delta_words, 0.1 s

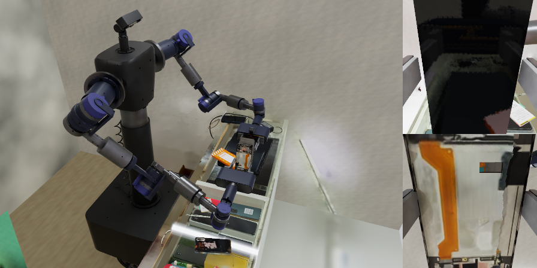R 190 943 1140, 34 3 94, -94 0 34, 71. L 219 907 1218, -33 0 -94, -94 1 33, 70. Camera 1141, 0 56 83, 100 0 0

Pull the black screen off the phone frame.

R left 5 down 19 near 24 tipnear 11 ccw 2 tipleft 3 close 13 L right 0 tipleft 1 close 11
